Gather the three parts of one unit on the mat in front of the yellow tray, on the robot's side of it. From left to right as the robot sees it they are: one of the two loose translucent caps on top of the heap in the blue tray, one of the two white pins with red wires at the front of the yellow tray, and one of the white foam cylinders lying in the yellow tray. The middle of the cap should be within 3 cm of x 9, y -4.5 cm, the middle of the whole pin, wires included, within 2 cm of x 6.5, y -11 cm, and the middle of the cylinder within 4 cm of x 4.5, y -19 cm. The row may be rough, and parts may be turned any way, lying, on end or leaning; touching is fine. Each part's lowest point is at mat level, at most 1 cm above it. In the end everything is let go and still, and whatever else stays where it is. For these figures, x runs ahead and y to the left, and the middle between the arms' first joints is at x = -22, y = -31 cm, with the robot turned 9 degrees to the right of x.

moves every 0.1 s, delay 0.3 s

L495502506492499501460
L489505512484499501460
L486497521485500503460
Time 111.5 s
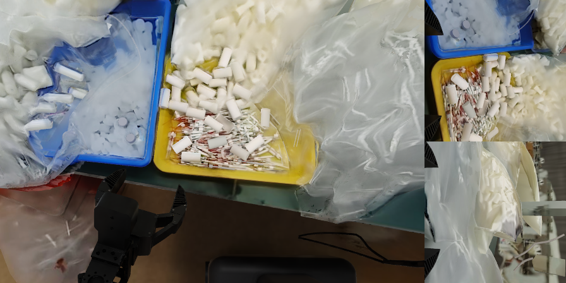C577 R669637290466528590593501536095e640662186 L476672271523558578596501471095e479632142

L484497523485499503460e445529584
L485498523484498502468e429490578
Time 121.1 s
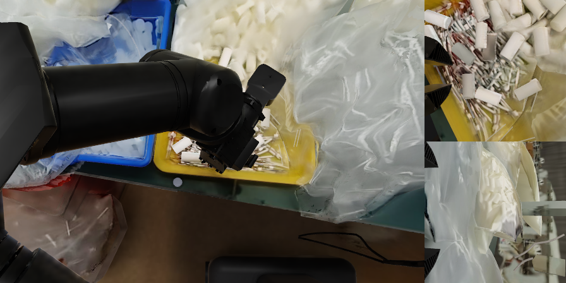C577 R669637290466528590593501536095e640662186 L509685280501600503581501441026e453568255

L512499507500507500500
L509500505499506500500
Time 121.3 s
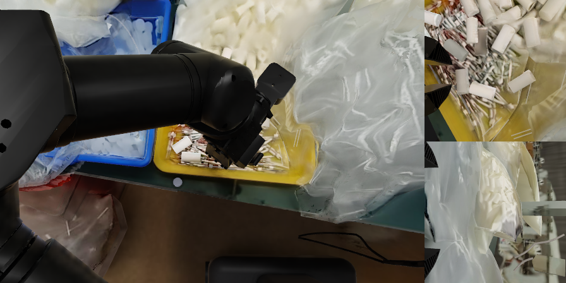C577 R669637290466528590593501536095e640662186 L512685282501600502577501436026e457568257

L509500505499506500500
L511499506500506500500
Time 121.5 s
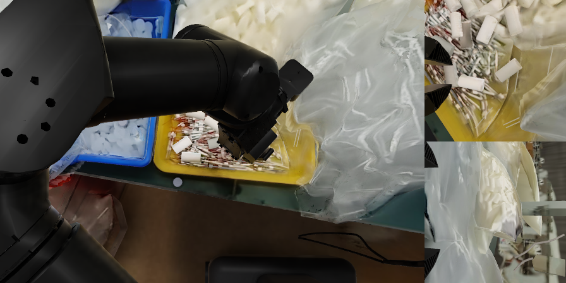C577 R669637290466528590593501536095e640662186 L516685284501600502572501430026e462567261

L508499503499505500500
L507499503499504500500
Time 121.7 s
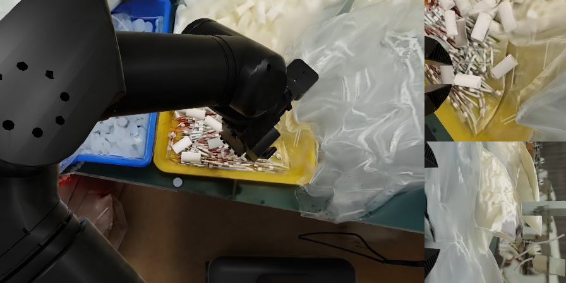C577 R669637290466528590593501536095e640662186 L518685285501600501569501428026e464567262

L505500503500503500500
L505500502500503500500
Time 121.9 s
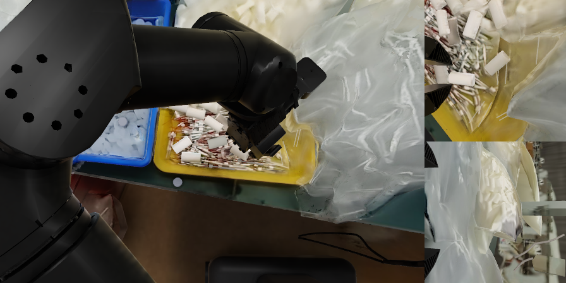C577 R669637290466528590593501536095e640662186 L520685286501600501566500425026e467567264

L505500502499503500500
L505499502499503500500
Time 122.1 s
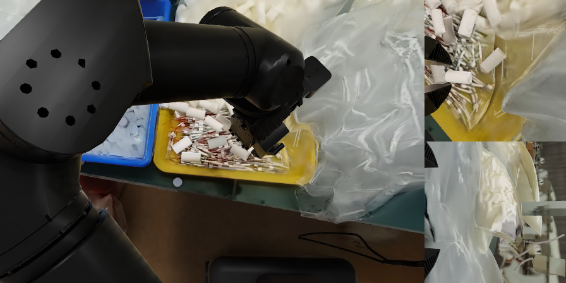C577 R669637290466528590593501536095e640662186 L521685286500600501564500423026e468567265

L504499502500503500500
L502499501
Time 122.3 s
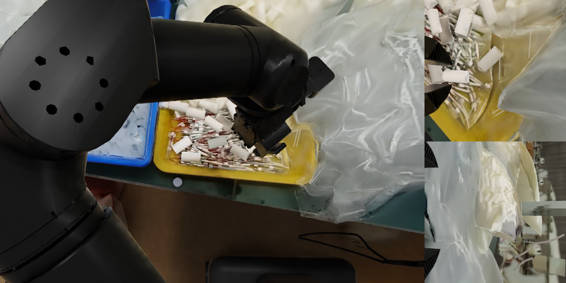C577 R669637290466528590593501536095e640662186 L522685287500600501563500422026e469567265

hold
hold
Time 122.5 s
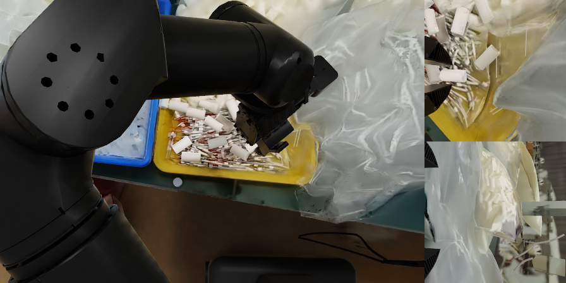C577 R669637290466528590593501536095e640662186 L523685287500600500561500421026e471567266

hold
L500506499
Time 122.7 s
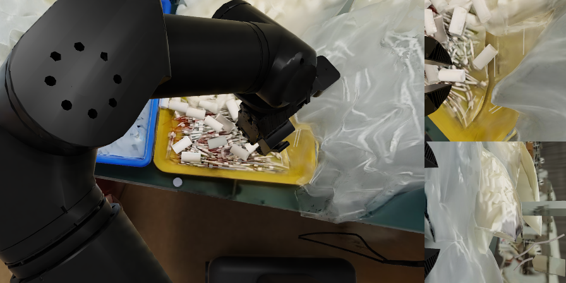C577 R669637290466528590593501536095e640662186 L523685288500600501561500420026e471567266

L500511499
L500513498
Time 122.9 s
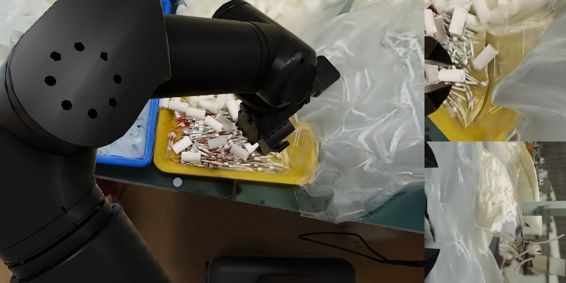C577 R669637290466528590593501536095e640662186 L523685288500600500560500420026e471567266

L500510499
L500508499
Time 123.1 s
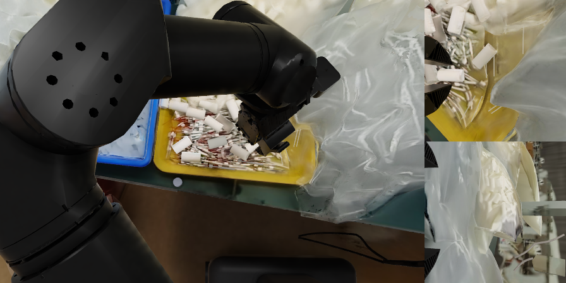C577 R669637290466528590593501536095e640662186 L523686287500600500560500420026e471568266

L499505500
L498505500
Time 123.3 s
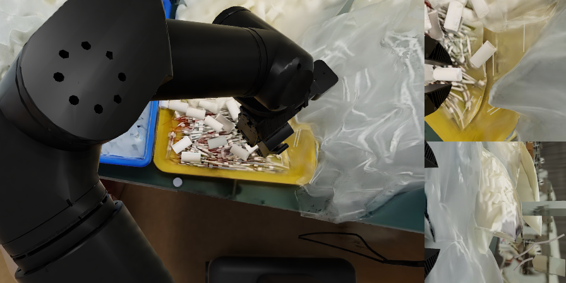C577 R669637290466528590593501536095e640662186 L524688287501600500560500420026e471569267

L499505501
L499506500
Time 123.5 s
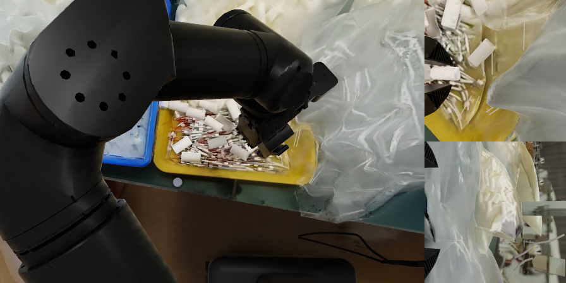C577 R669637290466528590593501536095e640662186 L524690287501600500560500420026e471570267

L499506500
L499505500
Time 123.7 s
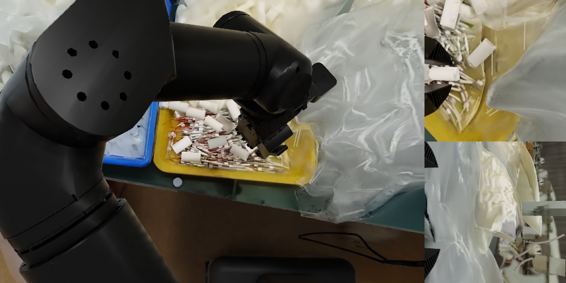C577 R669637290466528590593501536095e640662186 L524690287501600500560500420026e472571268

L499503500
hold
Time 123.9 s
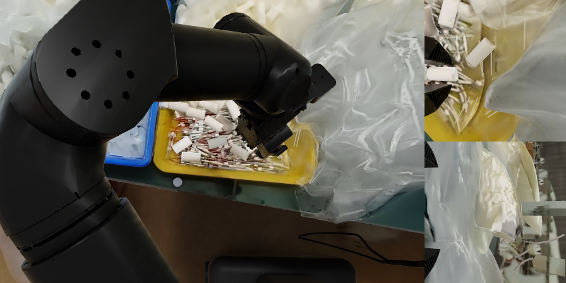C577 R669637290466528590593501536095e640662186 L524691287501600500560500420026e472571268

hold
hold
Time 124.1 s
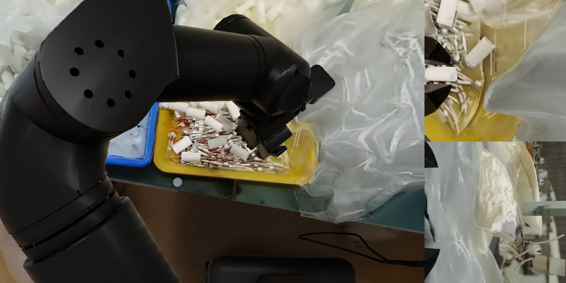C577 R669637290466528590593501536095e640662186 L524692287501600500560500420026e472572268

L499500500500501500484
L499500500500501500484
L500500499500500500487
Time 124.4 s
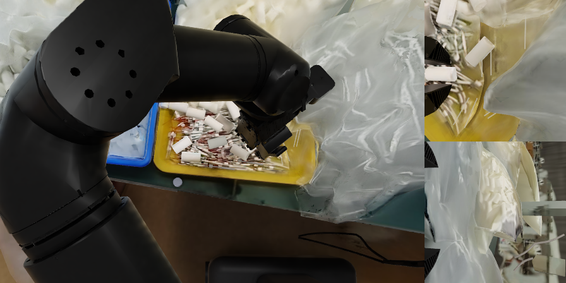C577 R669637290466528590593501536095e640662186 L524692287501600500560500420026e472572268

L500500499500500500494
hold
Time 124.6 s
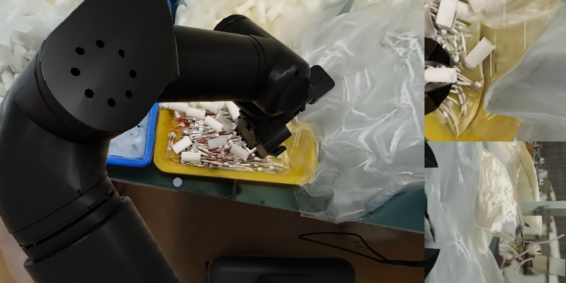C577 R669637290466528590593501536095e640662186 L523693287500600501560500420019e472572268

hold
hold
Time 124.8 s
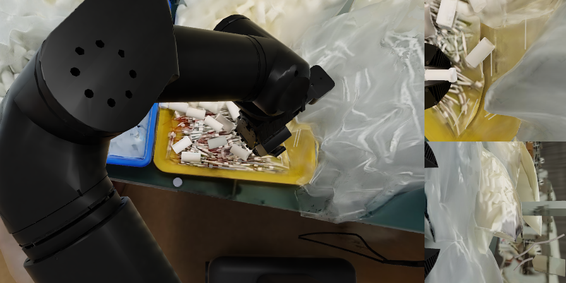C577 R669637290466528590593501536095e640662186 L523693287500600500560500420013e472572268

L500483497
L500466495
L502473501
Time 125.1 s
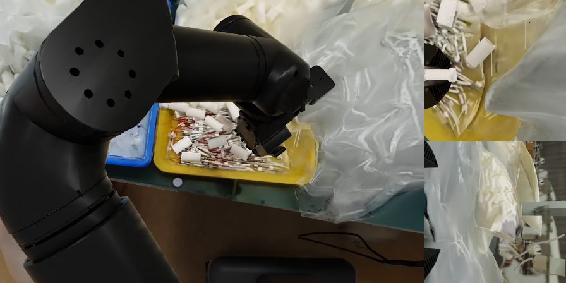C577 R669637290466528590593501536095e640662186 L523693287500600501560500420012e472572268

L501490503
hold
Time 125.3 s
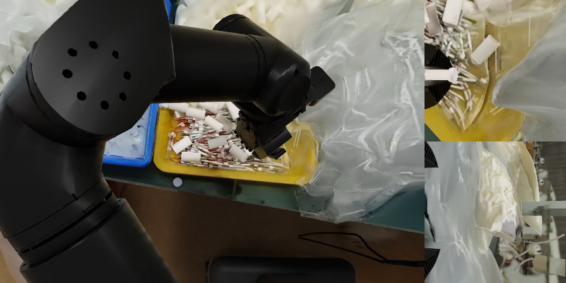C577 R669637290466528590593501536095e640662186 L523691286500600499560499420012e471571268

hold
hold
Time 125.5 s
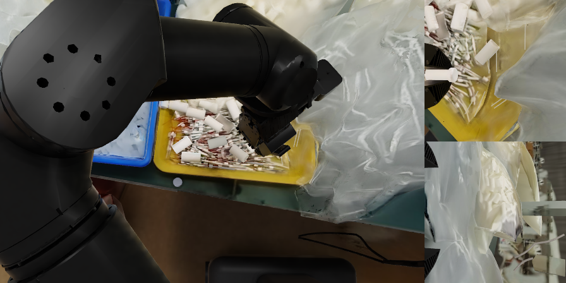C577 R669637290466528590593501536095e640662186 L524684286501600500560500420012e470567266

hold
L500500490500492500500
L500500479500485500500
L499501472499483500500
L500501472500483500500
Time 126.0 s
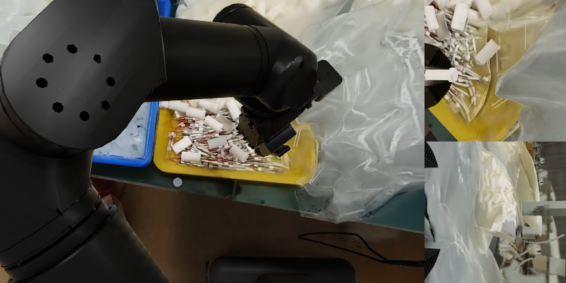C577 R669637290466528590593501536095e640662186 L524684285500600501562500421012e470567265

L500502472500483500500
L500502471499484500500
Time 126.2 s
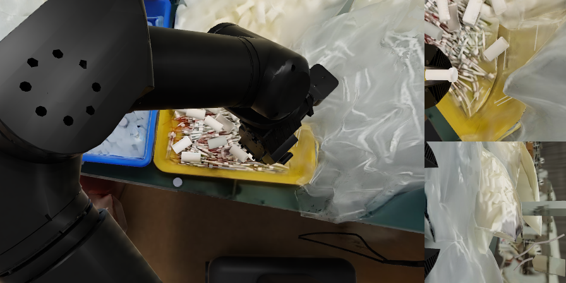C577 R669637290466528590593501536095e640662186 L524684280500600500571500429012e467567264

L500503472499484500500
L500504472500483500500
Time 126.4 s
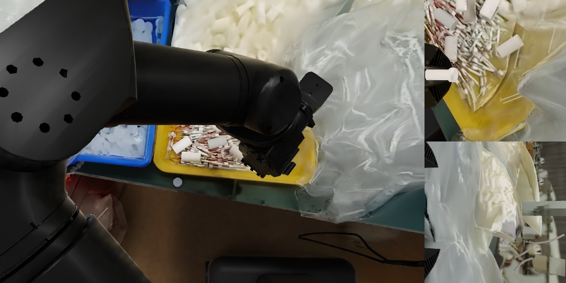C577 R669637290466528590593501536095e640662186 L524684275500600501579500439012e464568262

L500504481499490500500
L500510487499496499500
